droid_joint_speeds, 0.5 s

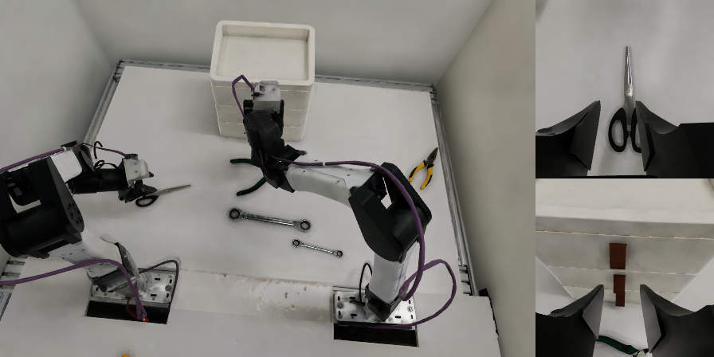R joints 47 108 70 24 43 9, 428 17 214, 98 10 -17, 10 -100 0, 42. L joints 31 89 42 -47 57 108, 263 311 77, 40 -74 -54, -92 -35 -19, 38. Camera -123 -25 896, 46 2 -89, 8 -100 2

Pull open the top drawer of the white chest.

[-0.10, 0.21, 0.25, 0.01, -0.11, -0.05, 0.53, -0.15, 0.22, -0.06, 0.37, -0.11, -0.35, 0.57]
